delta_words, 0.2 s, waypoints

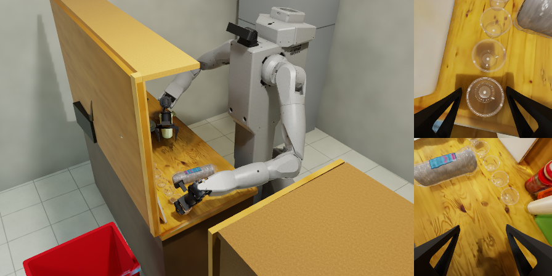R -222 1163 1685, 4 85 -53, -100 0 -8, 89. L -110 1258 1261, -37 85 38, 72 0 69, 82. Camera 1292, 0 56 83, 100 0 0

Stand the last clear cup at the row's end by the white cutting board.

R right 0 open 1 L up 18 tipaway 0 open 8
